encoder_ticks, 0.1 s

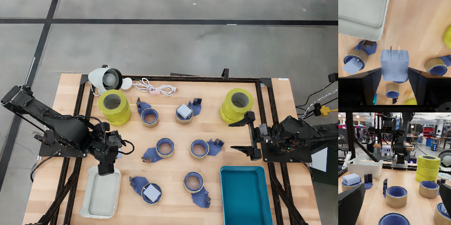R joints 8 3 1 2 4 -3, -17 -216 211, -5 100 0, 100 5 6, 80. L joints -27 71 64 -70 -10 -40, -86 235 195, 6 -27 -96, 98 22 0, 45. Camera -305 20 1040, 42 1 -91, 2 -100 0
2139,2085,2063,2066,2092,2012,80,1743,2857,2779,1249,1932,1597,45

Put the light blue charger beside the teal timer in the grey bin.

2139,2085,2063,2066,2092,2012,80,1640,2845,2752,1253,1926,1563,0
